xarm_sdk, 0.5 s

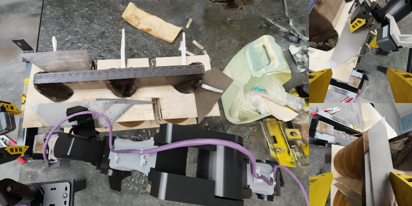R 201 214 -12, 57 59 -57, 74 -7 67, 93. L 179 321 83, 21 -58 -79, -96 -29 -3, 93. Camera 64 -12 575, 31 -6 -95, -9 -100 4
right.set_servo_cartesian([200.6, 214.1, -12.0, 130.2, -28.3, 114.0])
right.set_gripper_position(850)
left.set_servo_cartesian([179.5, 321.3, 83.5, -177.5, -37.8, -74.5])
left.set_gripper_position(850)

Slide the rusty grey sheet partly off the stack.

right.set_servo_cartesian([164.2, 192.2, -29.4, 134.3, -25.1, 113.5])
left.set_servo_cartesian([179.5, 321.4, 83.4, -177.4, -37.7, -74.5])
